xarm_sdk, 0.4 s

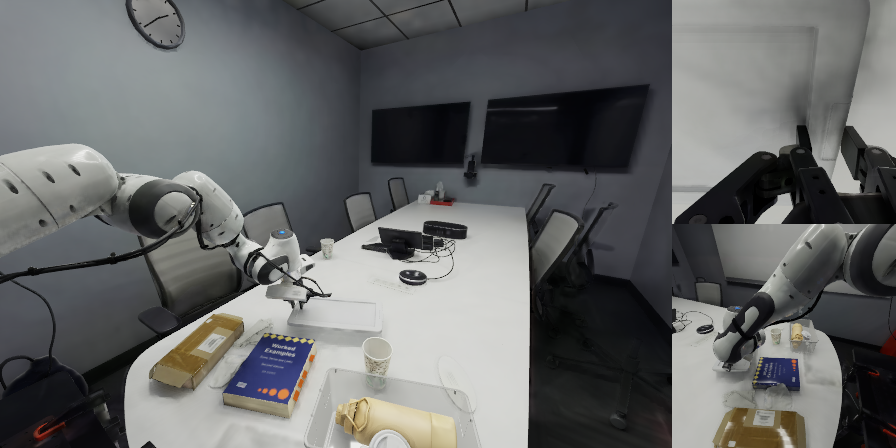R 792 78 77, 30 14 -94, -41 91 0, 29. Camera 105 -544 649, 81 52 -26, 54 -84 -1
arm.set_servo_cartesian([792.5, 78.2, 77.0, 179.9, 19.4, -155.8])
arm.set_gripper_position(283)

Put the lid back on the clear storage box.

arm.set_servo_cartesian([797.0, 79.3, 76.6, 180.0, 20.0, -155.6])
arm.set_gripper_position(3)
